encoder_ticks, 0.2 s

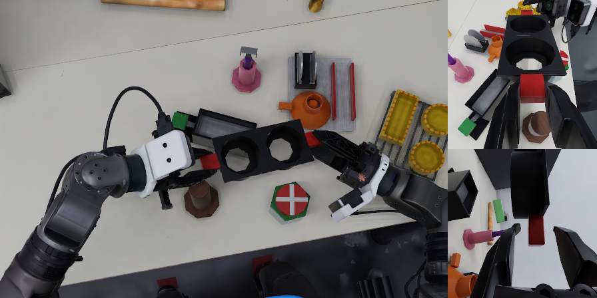R joints -9 -39 -12 18 -48 -69 -7, 288 -147 145, 64 75 13, 1 -18 98, 34. L joints -56 59 -30 -15 -50 42 -52, 275 21 177, 8 -86 -51, -100 -8 0, 22. Camera 77 36 958, 26 -5 -96, -20 -98 0
1945,1604,1913,2250,1499,1264,1966,34,1407,2716,1707,1879,1478,2529,1458,22

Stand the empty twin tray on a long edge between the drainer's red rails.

1940,1608,1915,2249,1499,1266,1966,34,1407,2716,1707,1879,1478,2529,1458,7
